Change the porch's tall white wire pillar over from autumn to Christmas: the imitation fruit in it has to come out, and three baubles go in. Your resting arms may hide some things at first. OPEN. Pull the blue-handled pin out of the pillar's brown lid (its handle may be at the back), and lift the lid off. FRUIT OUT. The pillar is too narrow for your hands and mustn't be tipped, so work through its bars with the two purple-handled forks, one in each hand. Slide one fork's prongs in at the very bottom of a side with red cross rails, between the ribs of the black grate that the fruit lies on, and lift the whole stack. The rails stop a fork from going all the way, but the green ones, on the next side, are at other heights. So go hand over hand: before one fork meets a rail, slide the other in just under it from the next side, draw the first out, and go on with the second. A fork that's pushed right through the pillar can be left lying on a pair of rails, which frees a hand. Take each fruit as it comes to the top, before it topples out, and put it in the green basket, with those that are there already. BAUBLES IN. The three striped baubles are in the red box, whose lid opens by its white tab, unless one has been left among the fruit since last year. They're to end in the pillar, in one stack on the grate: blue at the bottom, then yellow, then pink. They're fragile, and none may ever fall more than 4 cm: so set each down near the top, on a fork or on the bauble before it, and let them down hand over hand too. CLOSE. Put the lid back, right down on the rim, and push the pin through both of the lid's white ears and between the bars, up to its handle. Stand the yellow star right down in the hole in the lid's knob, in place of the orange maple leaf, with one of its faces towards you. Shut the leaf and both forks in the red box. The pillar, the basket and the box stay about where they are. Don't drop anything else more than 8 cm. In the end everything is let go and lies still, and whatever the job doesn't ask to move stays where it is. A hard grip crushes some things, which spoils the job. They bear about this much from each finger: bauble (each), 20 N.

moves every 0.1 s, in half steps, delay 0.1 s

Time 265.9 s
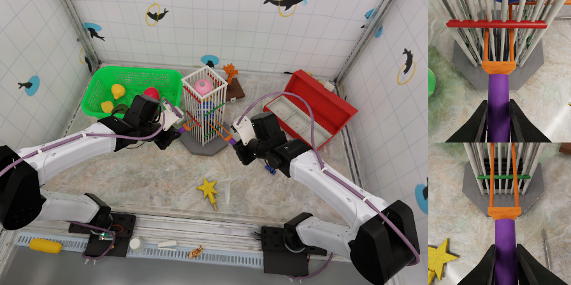C559 R524672347457575550576500565017 L473675363554572544563500423018

R545512432491496496490 L503506505503500498490
R550518421490494495490 L506514510507500496490
R550522414489488493490 L507528512507502496490
R549526413489484493490 L509532514507502496490
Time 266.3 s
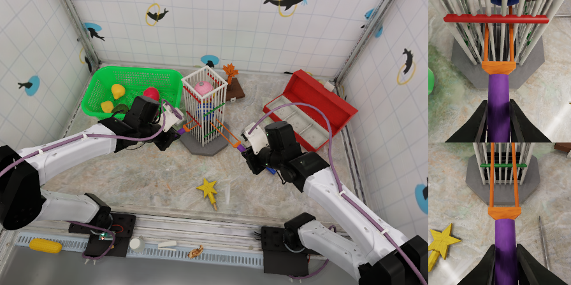C559 R531670339455572552575499566017 L473677363553572544564500423018

R561530447490490492490 L512530516507502496490
R574534479491498489490 L512528516507502496490
R575536500491502489490 L512524516508502495490
R570536510492500491490 L510522515508502495490
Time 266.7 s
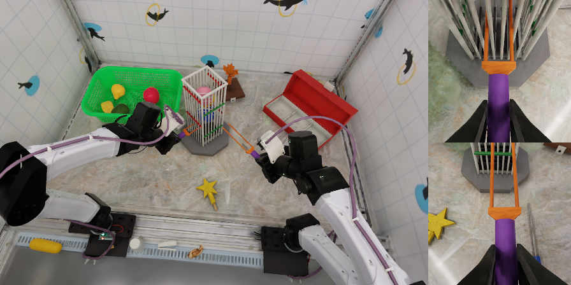C559 R542669335456570556576495565017 L473683363553572544564500423018

R564534519491496494490 L510520515508502495490
R564532526490496495490 L510520515507502496490
R542522518493494497490 L511514514507502496490
R540508529499492498490 L510516512507502496490
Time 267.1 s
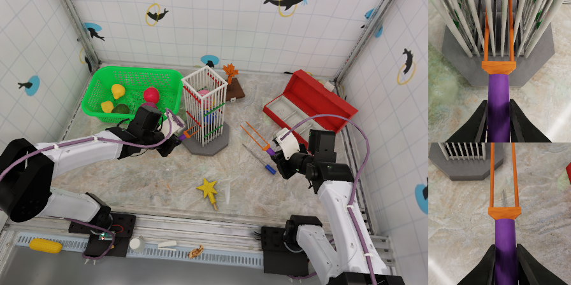C559 R554673339462573557579494561017 L473686363553572545564501423018

R545496542503494501490 L510520512507502496490
R559490557506500501490 L507524512505502497490
R545484552 L507520512505500497490
R541484554507496500490 L507518512507502496490
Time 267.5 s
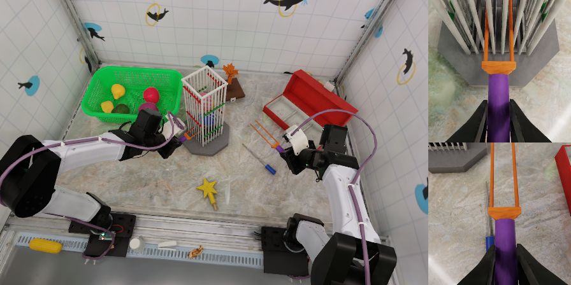C559 R564677344463575555581496559017 L473690363553572545564501423018

R544478559508494502490 L509518514507502496490
R557482573507496503490 L507524512507502496490
R542486556506496501490 L509518511505502497490
R538492554502496503490 L507520507
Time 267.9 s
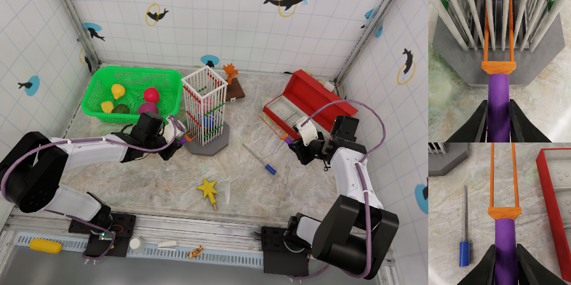C559 R572677353464574557581494558017 L473694363553572545564501423018

R542498556499498506490 L506524506503502498490
R557504568495502508490 L504532502502502499490
R541504550496502505490 L504526502
R539508547495502503490 L498516497500504500490
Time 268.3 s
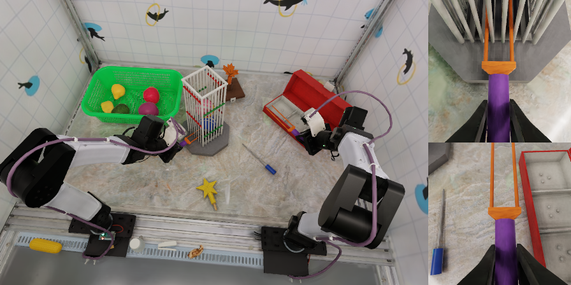C559 R580677361464573558582495558017 L473697363553572544564500423018

R542514549492502505490 L487512487
R557524561487504506490 L478518476495504503490
R542522544489504505490 L482514476495506503490
R538528538486504504490 L484502479498506501490
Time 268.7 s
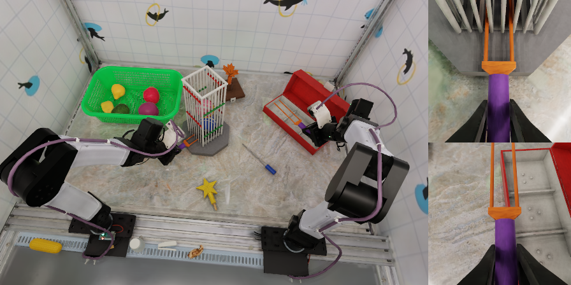C559 R588679370465574557583496556017 L472699362552573544564501423018

R541536538483506503490 L480504475498506501490
R555548550479508501490 L471508469496506500490
R542548530479508501490 L476510473494506501490
R537554522478508499490 L472512466492508503490
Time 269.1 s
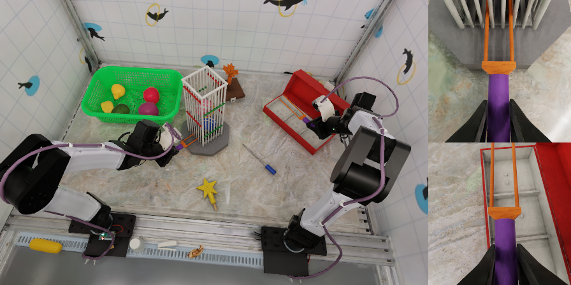C559 R595683378466575556584497555017 L469698360553572546564502423018

R537560522479510497490 L466514457492508503490
R533568522482508497490 L456518445490508504490
R523578514486506500490 L453520440490510504490
R512572500487504501490 L448522431488512503490
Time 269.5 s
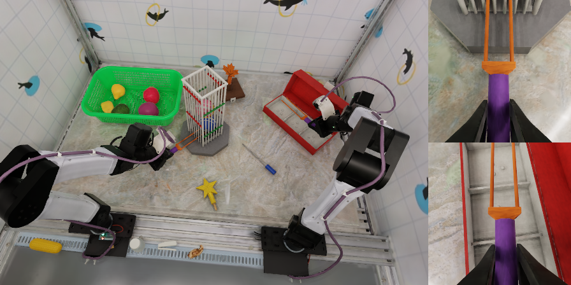C559 R599689382468578553584498554017 L464698356552572546564502423018

R504566491486504504490 L439526422484514505490
R499558484484504505490 L433528417482510504490
R497552481483504506490 L433530412479508504490
R498544482483504506490 L453530425481508503490
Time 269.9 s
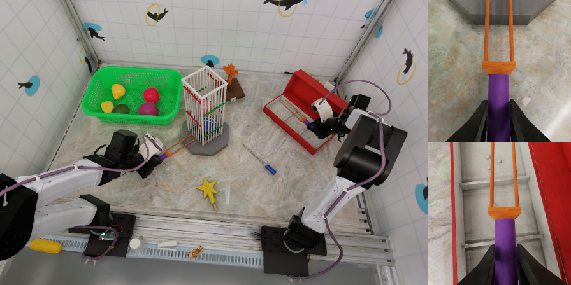C559 R599693383468578553584498553017 L454698349552572546564502424018

R499540484484504505490 L459524434481500503490
R499540484484504505490 L459518438482490502490
R499540484484504505490 L462506451487480501490
R499536484484504505490 L468504461487474501490
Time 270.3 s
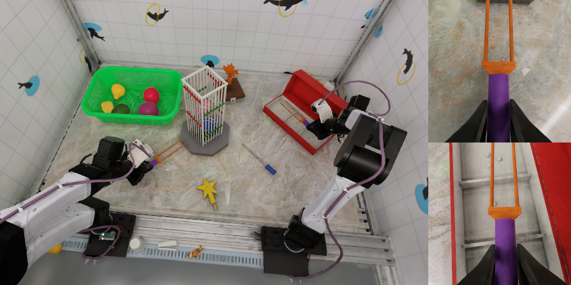C559 R599695382468579552585499553017 L447697343550572548567502426018

R499522487488504503490 L474508467483472503490
R498510489492502503490 L478508469483470503490
R496502490495502503490 L483500468487466501490
R496502493 L485490472491462501490
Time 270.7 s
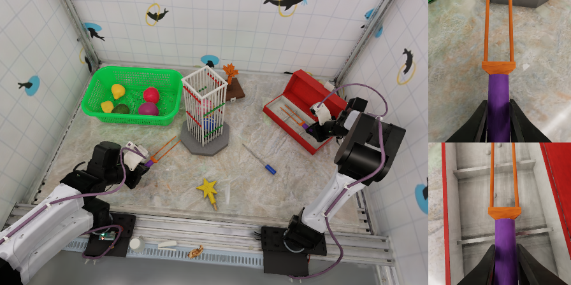C559 R600698382468581550585501553017 L445694340546571554575501434018

R497500495 L491484470491458501490
R498500497 L495478473491452501490
L493474478492442503490
L488472489496430500490
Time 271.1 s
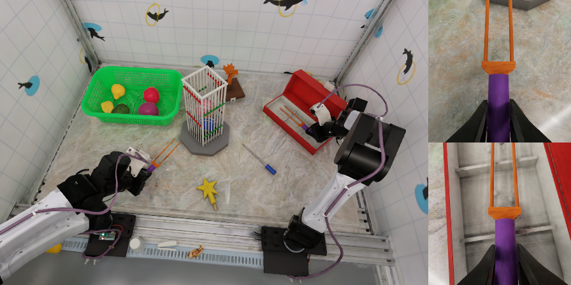C559 R599699381468581549585503552017 L449692334542571556581498442018

L483478496496420500490
L481480503498414501490
L489480505503418501490
L496480505504422500490
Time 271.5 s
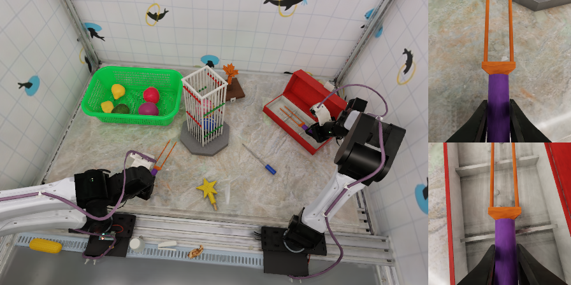C559 R599699381467581548585503552017 L452690329525576561594497465018

L504486507506428501490
L507490507504430502490
L508496509505432504490
L511500510503434505490
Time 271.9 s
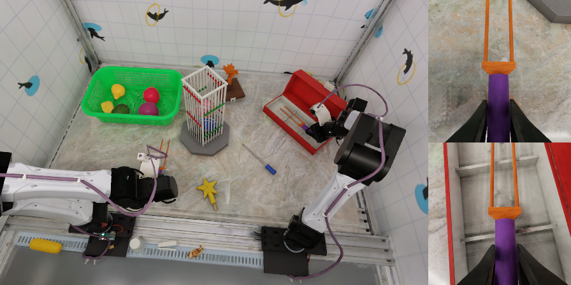C559 R600699381468581549585503552017 L458690328505578563600496497018

L514510515504436507490
L517516520504438510490
L519526530502448511490
L516530537503458512490
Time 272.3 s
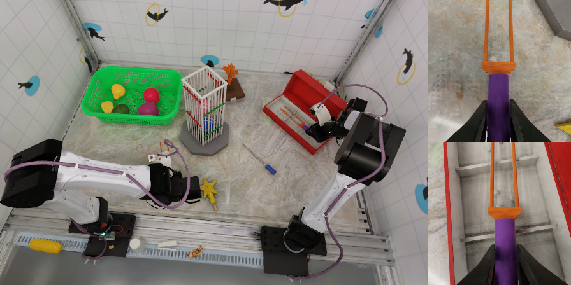C559 R600699381468581549585503552017 L467693330489579561597494525018

L507530538501466513490
L501524528501476513490
L496526519500486512490
L488528515500492512490
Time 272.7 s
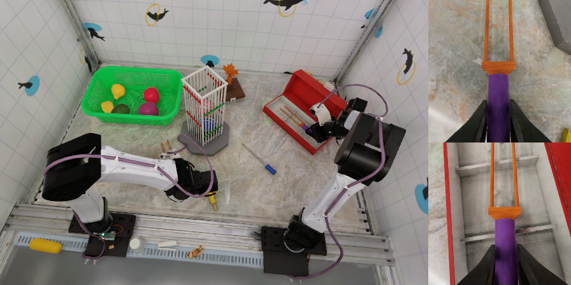C559 R600699381468581549585503552017 L472698334479578558592494540018

L487532513501494513490
L484532512500496514490
L482528509500496514490
L474522507499496517490
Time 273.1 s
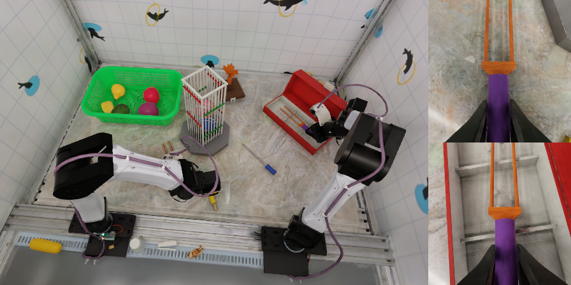C559 R600699381468581549585503552017 L474701335479578558591494541018

L467522504498498520490
L462524503498498523490
L459526502498498523490
L458522500498498523490
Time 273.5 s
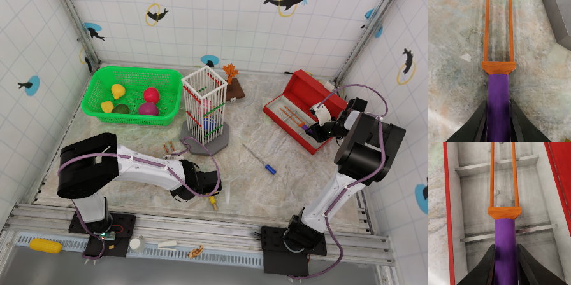C559 R600699381468581549585503552017 L474703336479578558591493541018

L456520502498498523490
L458516500498498523490
L458516500498498523490
L458516500498498523490
L458514500498498523490
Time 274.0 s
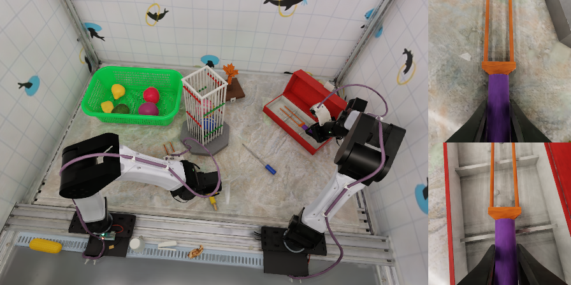C559 R600699381468581549585503552017 L474704336478578558591494542018

L461512501498498520490
L467506500496498517490
L473504495497500514490
L482500495496500509490
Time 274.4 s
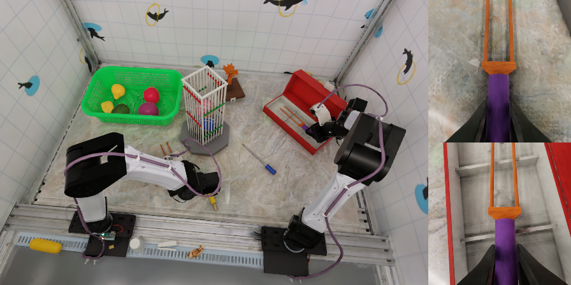C559 R600699381468581549585503552017 L471705336473577558590499543018

L491500496
L498498497
hold
hold
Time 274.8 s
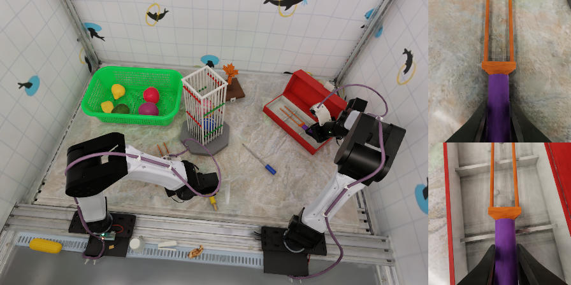C559 R600699381468581549585503552017 L469705336470576557590503543018

L504500500
L504500500
L504500500
L504500500
L504500500
L504500500
L504500500
R498500501500500500518 L504500500502500499524
R498500501500500500518 L504500500502500499524
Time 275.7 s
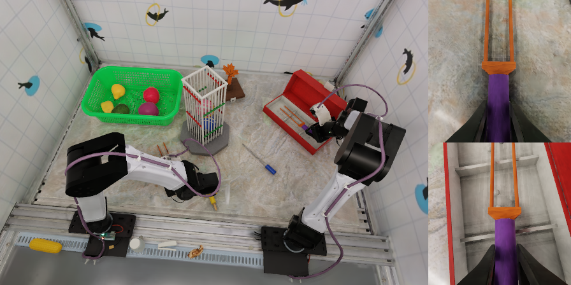C559 R600699381468581549585503552018 L469705336470577557590503543019

R498500501500500500515 L503500501502500499519
L504498502
L504498502
hold
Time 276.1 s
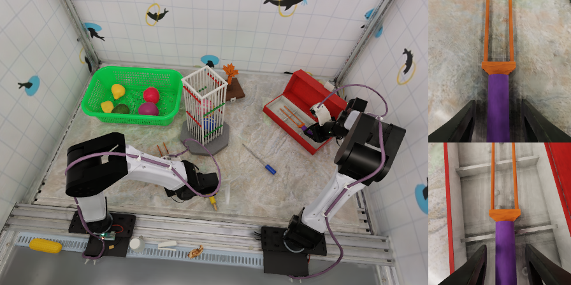C559 R599699381467581549585503552034 L469705336470577557590504543040

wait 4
R505478492 L496476493499500506500
R509454487 L489452483497502511500
R509430480 L490430488494510509500
R511406479 L492416491493520504500
R483404473505500497500 L483412506492528498500
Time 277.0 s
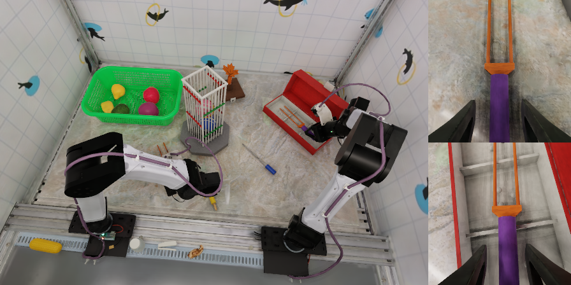C559 R600695379467582547586506551034 L469701335468576557591507541040

R454416468 L475416520490532495500
R433436462 L468430527489534497500
R417460455 L445450530488530503500
R413476451494502501500 L438462525488530503500
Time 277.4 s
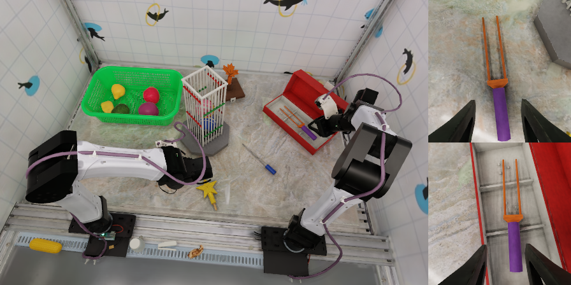C559 R597682377469580551586501551034 L467688338479578559595503531040

R417480451493504500500 L437464523488528500500
R447486465495506496500 L458472517491524496500
R452488469497508495500 L461474517492524495500
R448492466497510495500 L454480517492522495500
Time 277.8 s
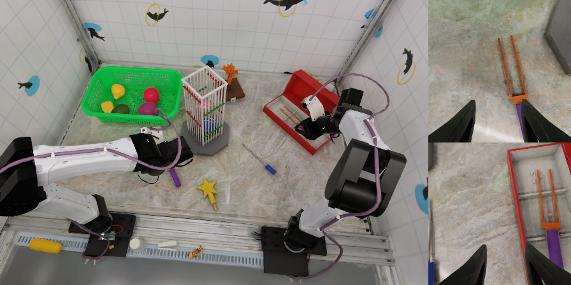C559 R581677370465580549584504553034 L456681344483581556597506522040

R432494460496508493500 L440476521493522493500
R454488475500508493500 L463478516496520490500
R458488479502510492506 L465478512499522491500
R455496477500512493506 L461484513497522492500
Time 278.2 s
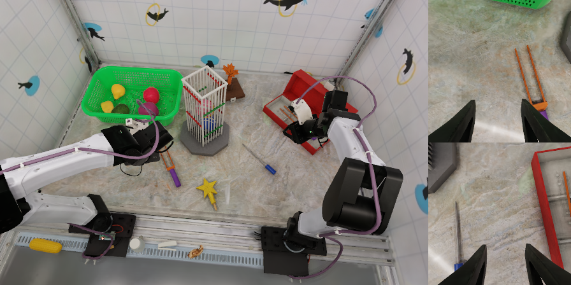C559 R569675365464581547584505554035 L446677347486583554598506517040

R440498469502510492500 L444480516497520492500
R456494483505510492500 L462480512499518491500
R462494488506512491500 L464480511502518492500
R458496489506514491500 L455478512502516492500
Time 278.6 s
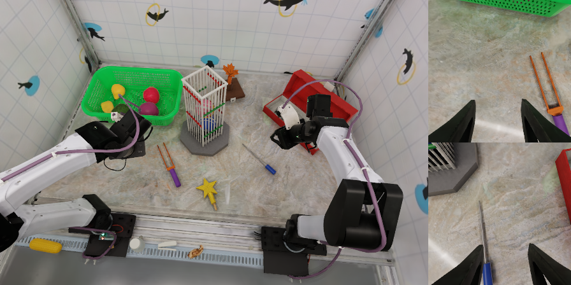C559 R558674359464582545584507554039 L436674349488584553599505514040

R443500481506512491500 L437472516505510490500
R460496489509512492500 L459476509506512491500
R465496496512514493500 L465474508507514493500
R460500497512516493500 L460470511508514495500
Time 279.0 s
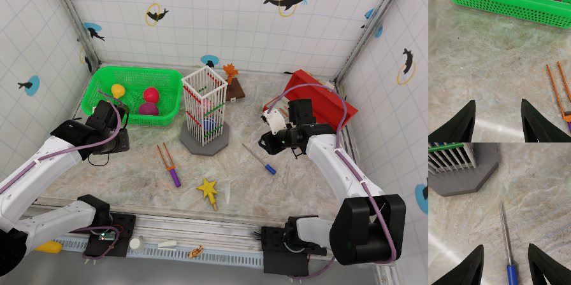C559 R547675354465583543584507554039 L425671351488584553599503517040

R445502492512514493500 L441458516510508494500
R460496497513514494500 L458456517513510494500
R463496502514518496500 L466446517516516495500
R456498502516518495500 L462438519518518496500
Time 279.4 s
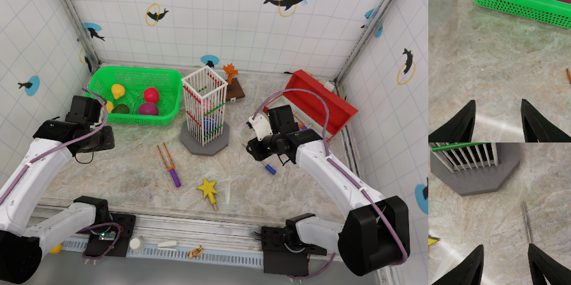C559 R537676349466584542583506555039 L414669352486585550598504520040

R441500497516516495500 L446428520518516496500
R457496503515514498500 L465436520519518497500
R461498510515518498500 L496454517518522498500
R456504509515520498500 L517472515515522498500
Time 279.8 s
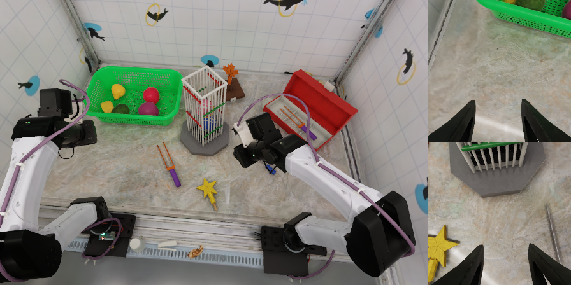C559 R526677344467584542583506555039 L404662352486584552598503522040

R437512502515518498500 L518476514514518496500
R455508507515516498500 L517476515516514495500
R456506513516520499500 L515474517517510497500
R449504513516520499500 L513474518517510497500
